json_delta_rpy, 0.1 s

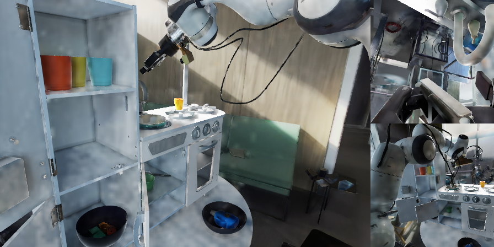R 825 6 646, 61 39 -70, -61 78 -10, 60. Camera 56 490 677, 71 -66 -26, -67 -74 4

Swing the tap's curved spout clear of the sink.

{"arm": {"position": {"x": 3.6, "y": 5.4, "z": -8.0}, "rotation": {"roll": 0.6, "pitch": 0.6, "yaw": -1.3}, "grip": 0.75}}
